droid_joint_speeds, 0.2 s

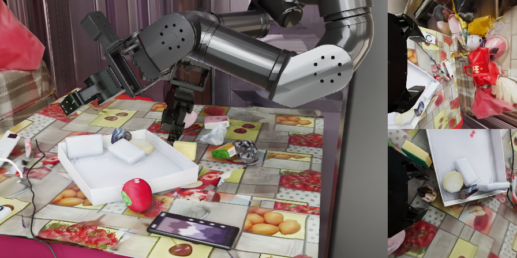R joints -12 -23 44 -95 -50 67 -25, 358 -85 29, 26 16 -95, 52 -85 0, 74. L joints 16 10 0 -124 5 53 -6, 462 227 197, 81 -13 -58, -16 -99 -1, 107. Camera -21 1116 510, 23 -91 -35, -97 -25 1

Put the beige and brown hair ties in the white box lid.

[-0.06, 0.05, 0.09, 0.20, 0.09, -0.14, 0.11, 0.68, 0.00, 0.00, 0.00, 0.00, 0.00, 0.00, 0.00, 0.00]
